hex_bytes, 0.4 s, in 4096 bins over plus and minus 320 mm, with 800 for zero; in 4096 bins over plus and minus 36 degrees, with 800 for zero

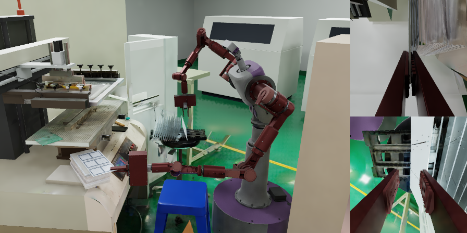R 82 800 2227, 6 100 0, -100 6 1, 26. L -288 724 1263, -100 -1 -9, -1 100 0, 1. Camera 822, 0 34 94, 100 0 0

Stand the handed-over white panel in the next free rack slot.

800800800800800800B8477469666C6AD7F9871FFF
